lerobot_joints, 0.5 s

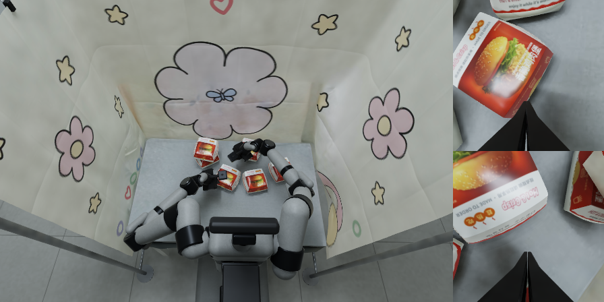R joints -35 17 -40 -70 -31 -18 -71, 504 1 90, -8 43 -90, 76 61 23, 1. L joints 8 59 -20 -141 -14 36 -54, 363 96 92, 19 -51 -84, -98 -12 -15, 0. Camera -169 44 1326, 51 1 -86, 2 -100 0
{"right_j1.pos": -34.8, "right_j2.pos": 17.5, "right_j3.pos": -39.5, "right_j4.pos": -70.2, "right_j5.pos": -30.7, "right_j6.pos": -18.5, "right_j7.pos": -71.3, "right_grip.pos": 1, "left_j1.pos": 8.1, "left_j2.pos": 59.1, "left_j3.pos": -20.5, "left_j4.pos": -141.1, "left_j5.pos": -13.5, "left_j6.pos": 35.8, "left_j7.pos": -53.7, "left_grip.pos": 0}

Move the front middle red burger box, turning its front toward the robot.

{"right_j1.pos": -30.8, "right_j2.pos": 16.3, "right_j3.pos": -38.6, "right_j4.pos": -65.0, "right_j5.pos": -34.2, "right_j6.pos": -20.8, "right_j7.pos": -67.1, "right_grip.pos": 1, "left_j1.pos": 11.3, "left_j2.pos": 55.6, "left_j3.pos": -25.2, "left_j4.pos": -135.1, "left_j5.pos": -16.2, "left_j6.pos": 34.8, "left_j7.pos": -45.4, "left_grip.pos": 2}
